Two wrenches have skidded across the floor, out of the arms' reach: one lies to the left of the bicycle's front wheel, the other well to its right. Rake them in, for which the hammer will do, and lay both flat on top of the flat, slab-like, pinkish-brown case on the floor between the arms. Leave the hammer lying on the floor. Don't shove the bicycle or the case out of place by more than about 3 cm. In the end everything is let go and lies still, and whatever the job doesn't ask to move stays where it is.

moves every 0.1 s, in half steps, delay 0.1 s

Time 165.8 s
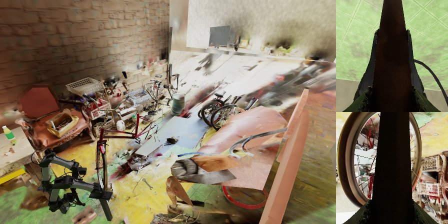C532 R268896489517555582402501520035 L267879487489581443598500481036

R505484507506500498490 L501504504
R505484507506500498490 L501504504
R505486507506500498490 L501504504
R505486507506500498490 L501506504
R505488507506500498490 L501506504
R505488507506500498490 L501506504
R505488507506500498490 L501506504506502498522
R505488507506500498490 L501506504506502498522
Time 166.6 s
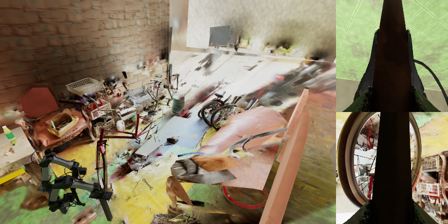C532 R268895489517555582402500520035 L267878487489581443598500481037

R506488506505500496490 L501506504506502498519
R504504501501498491490 L501506504
R507518495496498489490 L502506506
R506520494494498489490 L502506506
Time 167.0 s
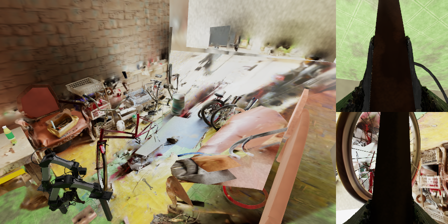C532 R268891491516551584402496521035 L267878487488581443598500481057

R506520494494498489490 L501506504
R506520494495500491490 L501506504
R506520494495500493490 L509502524508502497500
R504518494496500495490 L516496543511500496500
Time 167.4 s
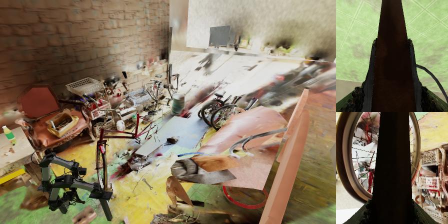C532 R268891491516552584402498520035 L266879487488582444598501480057

R504516494 L519500570517496494500
R501512496 L522504590519492495500
R501498504492508503490 L516518603520484497500
R505486513488514507490 L512532602521480499500
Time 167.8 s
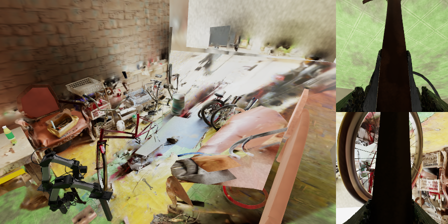C532 R269893491518552583402502520035 L268879495491586450598499482057

R505482513488514507490 L508536580515482501500
R506466517483518511490 L508550574515478499500
R506452517480520516490 L505562573512472498500
R505448515478522516490 L502566570513470500500
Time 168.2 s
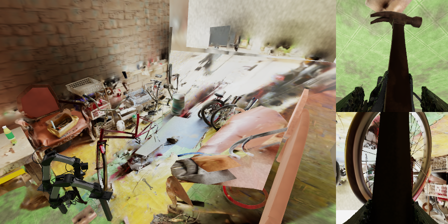C532 R271893494526556579404504528035 L268884505496589455600500492057

R507444519476524517490 L502572576513466500500
R514444520476526515490 L505572577513464500500
R519446518475524513490 L504568575513464500500
R523442517475526513490 L500570577513462500500
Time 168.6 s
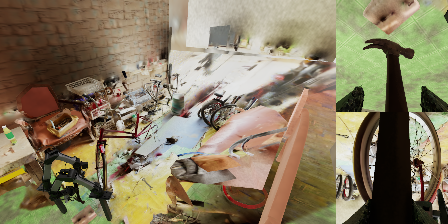C532 R272887498531566569409500541035 L267893514501591459600501506057

R525442516475526513490 L496572578515462499500
R524446513476524515490 L495570574513464500500
R524446513475526518490 L492572577513462502500
R523444511475528520490 L490574578515462501500
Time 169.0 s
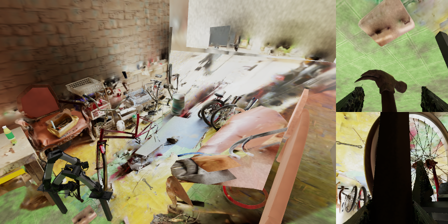C532 R276879503536575556416501554035 L265904524507593464597502524057

R520448508475526520490 L489568574513462502500
R517448506476526522490 L485570576513462502500
R515446505475528524490 L484572578513460502500
R511448502475526526490 L480570573513462502500
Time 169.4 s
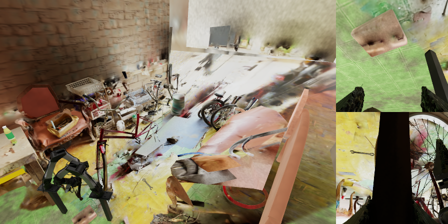C532 R280873507540581543424502565035 L262913532512594469591502540057

R508446505477528530490 L475572573514462503500
R504446505476528534490 L474572573514462503500
R498448505477526536490 L475570573514464503500
R496448506480528539490 L471572572512462504500
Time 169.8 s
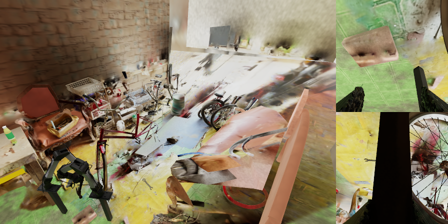C532 R285868510541585532433504574035 L258922539514596474585502553057

R492448507481528541490 L470572575514462503500
R489450506481528541490 L474570573514464503500
R487450511484528544490 L474572580515464505500
R485452512485528546490 L475572584517462505500
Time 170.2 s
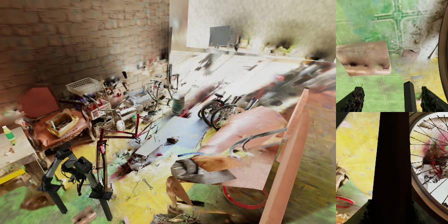C532 R290862513538590521445504583035 L253932545514597478575504566057

R483454512485526546490 L476570581517464505500
R481452513488528549490 L469572577515464505500
R480450516489528551490 L466574576513464506500
R477450513491526552490 L465570574513464506500
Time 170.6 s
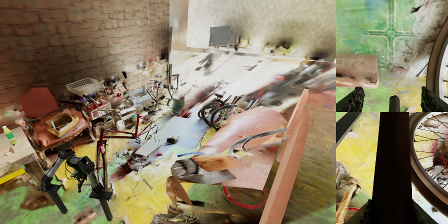C532 R296858517534594511458505591035 L249942553514598484564503577057

R476448515494528553490 L460570572513464506500
R475448518495528555490 L455572570511464507500
R470450517497526556490 L457570564511466507500
R471446519500526558490 L450572561510464509500
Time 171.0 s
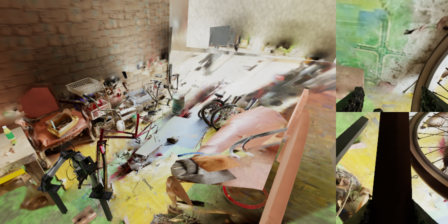C532 R302854520526596502473505596035 L244952561514598489552503585057

R469444520502526559490 L447574560510464509500
R465444521503524561490 L448570557510466509500
R465442526507526561490 L443572555510464509500
R463442526508526563490 L440574552508464510500
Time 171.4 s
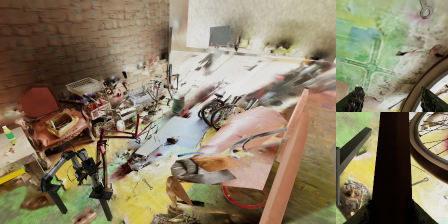C532 R307850523517598496488506599035 L238962567512599493539502592057

R461442527512524562490 L441572549508466510500
R462438531514524563490 L436572547506464511500
R461434533517524564490 L433572544507464512500
R459434534519524563490 L433570539507466512500
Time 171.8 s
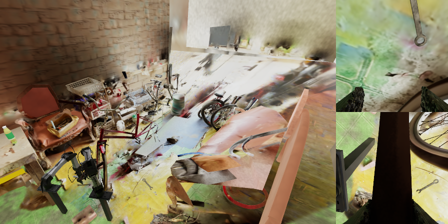C532 R313847524507600493503507600035 L231972574509599496525502597057

R460434536523522564490 L433568531504466511500
R456434537525520563490 L437564525502468512500
R454434538526518561490 L442558523502472510500
R450436539529514557490 L446548515500476511500
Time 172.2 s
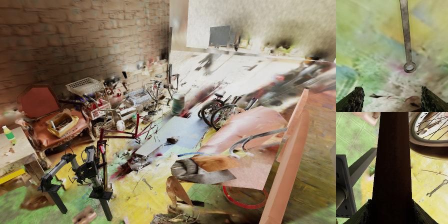C532 R318843525496600493518507598035 L225981580507600500512500599057

R447436541531512557490 L450542503497478510500
R447436543532510554490 L454538496495480510500
R446438543534508553490 L456534490495482508500
R446438545536506551490 L457532488495484508500
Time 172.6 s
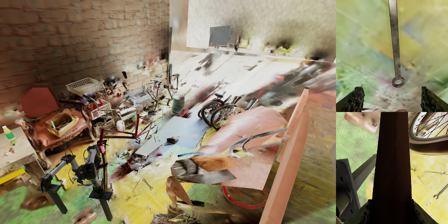C532 R321841525490599495527508596035 L221985583505600502505497600057

R444438546536506551490 L457530488495486508500
R447438547536506551490 L460530489495486508500
R448436549537506550490 L460530489495486508500
R444438550539504548490 L463528486493486509500
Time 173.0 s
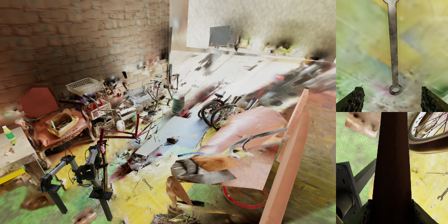C532 R323840525485599496533509594035 L219987584504600503501497600057

R439440550537500544490 L467524484492488507500
R437442549537496544490 L468520482492490507500
R437442549537496542490 L470518481494490506500
R437444549537496542490 L470518481494490506500
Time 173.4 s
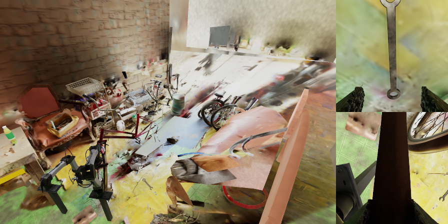C532 R323839525483599497535509593035 L218988585504600502500498600057

R439444550537498542490 L472518481494492506500
R441450547535498538490 L475516484496492506500
R447462543528496535490 L485508488497496503500
R453474541522496530490 L495502498
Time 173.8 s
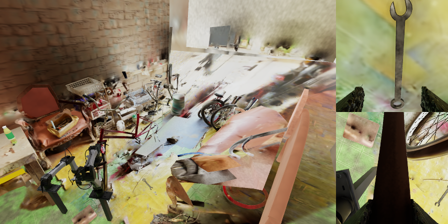C532 R321835526478597504534504594035 L215990582501600500496500600057

R459482538516498526490
R465488534514498520490 L501498504
R474490527511498517490 L501498504
R480494520509498512490
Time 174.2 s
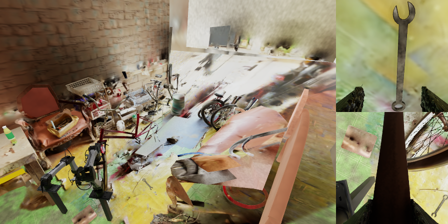C532 R318833529470595509533501594035 L215991582501600500496500600057

R486496514505500509490
R492498507
R497502503
hold
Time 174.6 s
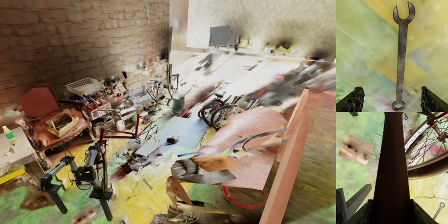C532 R315832531466593512533499595035 L215991582501600500496500600057

R501504497
R501504497
R501504497
R501504497
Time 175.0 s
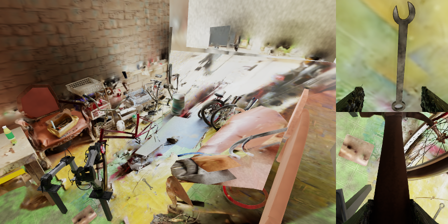C532 R315832531465593513533499595035 L215991582501600500496500600057

R503504497
R504504499 L502504506
R501504497 L503508509
R501504497 L503510509
R501504497 L503518501
R501504497 L502524489
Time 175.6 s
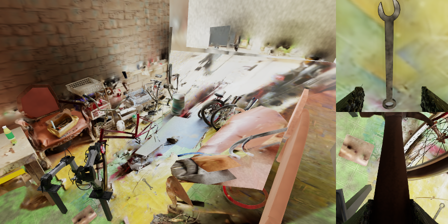C532 R315832531465593513533499594035 L215990586501600503496497600057

R501504497 L502524482
R501504497 L503522484
L504520488496500501500
L505520492
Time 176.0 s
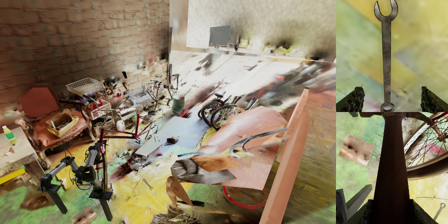C532 R315832531466593512533500594035 L215993587501600502496498600057

L505520492
L505522492
L505520490
L505522490
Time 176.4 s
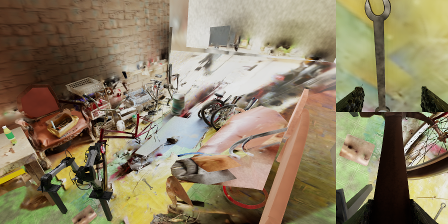C532 R315832531466593512533500594035 L216995589501600503495497600057

L505522490496500501500
L505522490
L506522487
L507522489
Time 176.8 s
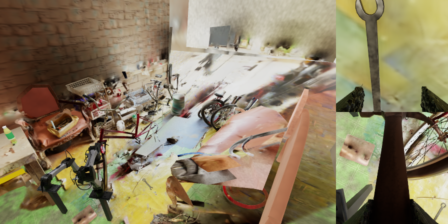C532 R315832531466593512533500594035 L216997590501600504495496600057

L507520489
L509520488496500501500
L509522490
L509520490
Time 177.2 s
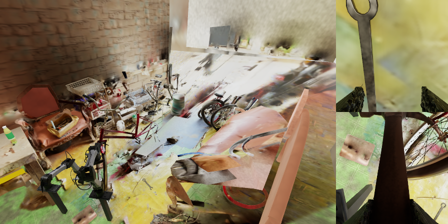C532 R315832531466593512533500594035 L216999592501600504494496600057

L508520480
L506518470494502500500
L506516470494502500500
L505518468494502500500
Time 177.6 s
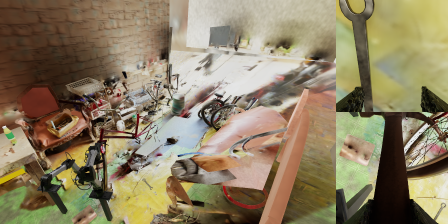C532 R315832531466593512533500594035 L216999592501600504494496600057

L505518466494502500500
L505518466494502500500
L505520466492502501500
L504520464492502501500
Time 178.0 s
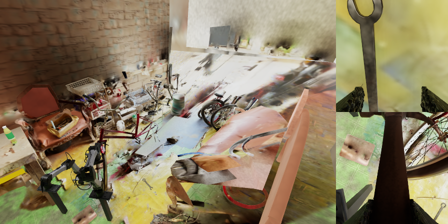C532 R315832531466593512533500594035 L216999590501600503494497600057

L503520463492502501500
L504518464494502500500
L505518466494502500500
L504518464492502501500
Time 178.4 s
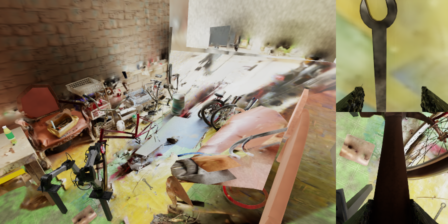C532 R315832531466593512533500594035 L215999588501600501494499600057

L503522461492502501500
L503520461492502501500
L502518465494502500500
L503518467494502500500
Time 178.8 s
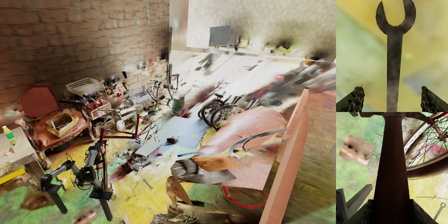C532 R315832531466593512533500594035 L215999585500600499494501600057

L500500500500500500500
hold
L501498497
L505496496
L505498496
L505498496
L504498494
L504498494500502500460
L502498495500502500460
L502498495498500501463
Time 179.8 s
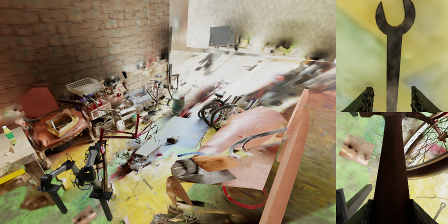C532 R315832531466593512533500594035 L215999585500600499494501600028

L502498499498500501483
L502498499498500501491
L502498499498500501491
L502498499500500500491
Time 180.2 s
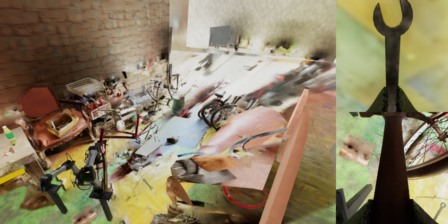C532 R315832531466593512533500594035 L215999584500600499493501600010

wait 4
R512490504502508506490 L502492512
R524480506505518513490 L504484524
R537470508509528520490 L505470532
R539460507512532528490 L508456540
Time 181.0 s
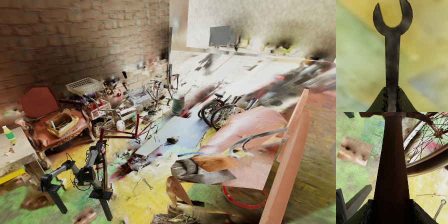C532 R319831532466593516540499591035 L215999583500600498493502600010

R534464507514532533490 L520446537504508499491
R531472510515530535490 L533442533506514498491
R533490514514530533490 L550446516508524497491
R538502522518530532490 L563452503509532497491
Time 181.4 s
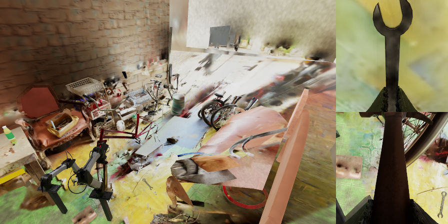C532 R330828533463587531562498579035 L217998583499600494496506600010

R544514533521530529490 L573460495511540496491
R547518542526530525490 L579464501515544495491
R533508543526518518490 L565470521519536493491
R535508543527518516490 L565468525519536493491
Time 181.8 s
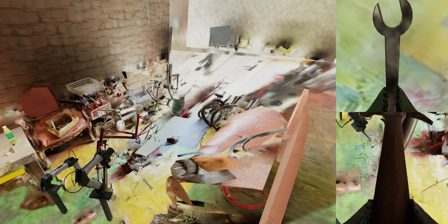C532 R340833534464583542578502562035 L226993573497599490514510598010

R544510544529522515490 L566466523518538491491
R537510538527520516490 L559470523518534491491
R548514538528524513490 L567470514518538491491
R552512538530526512490 L569470507518540491491
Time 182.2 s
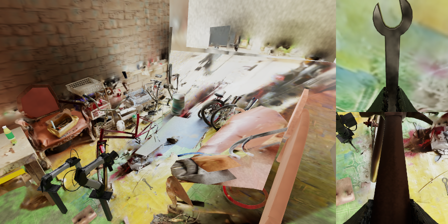C532 R348840536469580551586502550035 L233990568497600491531509595010

R547508536530522512490 L561472510516536490491
R552512538529522509490 L563470509516536490491
R554516542531522508490 L563470509516536490491
R549518542531522508490 L560470508516534490491
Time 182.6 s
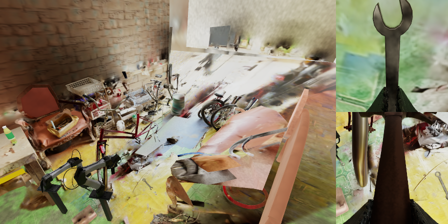C532 R357847537476577559593502536035 L239987561496600492547509588010

R549526546525522506490 L563472503515536488491
R551532552525522504490 L562472501515538488491
R551534554522520503490 L560472502515536488491
R552544556519522499490 L561472499515538488491
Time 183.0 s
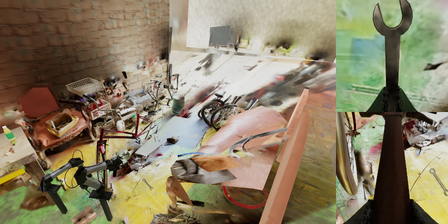C532 R363856539483574565597503522035 L244984554495600493561509579010

R555548557516522496490 L560472495514538486491
R555546559514522493490 L558472496514536486491
R558548560513522489490 L557472494512536487491
R557548562512522487490 L560474491512538487491
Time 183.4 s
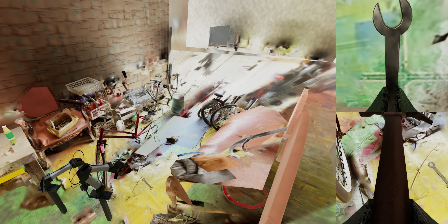C532 R368868542489575565599507510035 L248980546495600494574508567010

R559544562514520486490 L559474491512536487491
R564546564513522484490 L557476488512538485491
R566546565513524483490 L555480486512538485491
R566542565514522480490 L553482489510536486491
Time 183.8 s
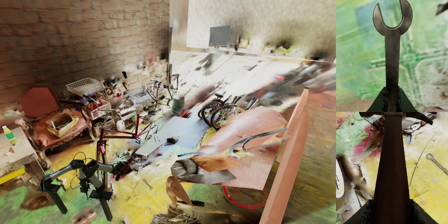C532 R372881546494578563600509499035 L251978539495600494585508552010

R568542565514524480490 L554486485510536486491
R573542565514524480490 L556488484510538486491
R573540565516524479490 L556490484509536484491
R575542564516524479490 L554492480509538484491
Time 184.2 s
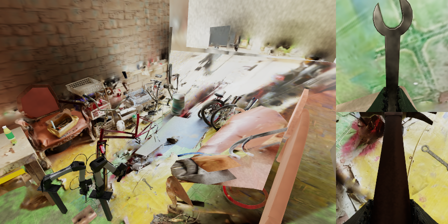C532 R376894549500581559599509488035 L254976531494600495593507537010

R578540569515526477490 L552492479509538484491
R582532572516524475490 L552492479507536485491
R588530579518526472490 L552494479507536485491
R594530583519526472490 L551494477507538485491
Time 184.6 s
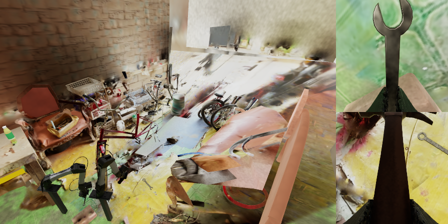C532 R379907550504584554597510478035 L255976524494600496598507520010

R593530581519526472490 L549494476506536483491
R591534575516526475490 L545496471505538485491
R589540570515528476490 L543496472505538485491
R585540565515528476490 L543496472505536483491
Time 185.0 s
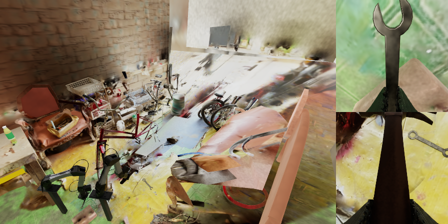C532 R385918556511585552594508468035 L257976517494600497600506502010

R586544560513528476490 L538498469503536484491
R585548558511528477490 L535498466503538486491
R584546557510528475490 L535500468503536486491
R586548556510530475490 L534500464503538484491
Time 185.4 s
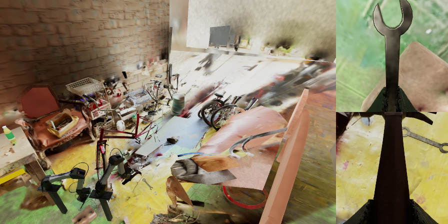C532 R391930560515586548590507458035 L257976510494600497599505485010

R585550552508530476490 L527500464502538487491
R584550550508530476490 L523502464502536487491
R585552546506530476490 L522502462502536487491
R583556540504530477490 L520504461502538487491
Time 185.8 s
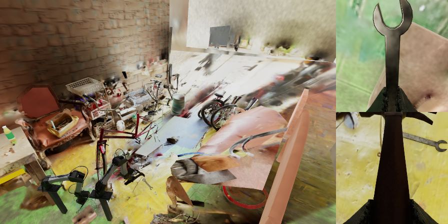C532 R398941565521587545585506448035 L257976503495600498594504467010

R579558535503530480490 L518504462500536487491
R574562528499532481490 L515506465500536487491
R569560520498530484490 L512506470500532487491
R567556514496530482490 L511506472500528489491
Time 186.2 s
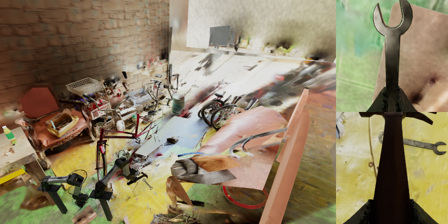C532 R404952570525587543580507440035 L257976496496600499588503452010

R561546510496526482490 L511508477498524490491
R558536507497524480490 L512508481498522490491
R556528507497522480490 L512508485498518490491
R556522507499520479490 L508508486499516492491
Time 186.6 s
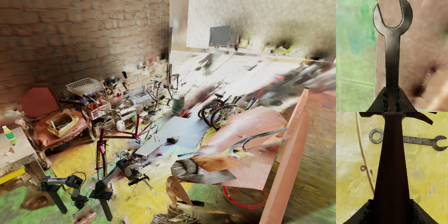C532 R408961571526589538574507434035 L256976493497600499582502442010

R555516505499518479490 L509508488499514492491
R553514504500516477490 L509508490499512492491
R552514502498516477490 L507508491499512492491
R552514502498516477490 L507510491499512492491
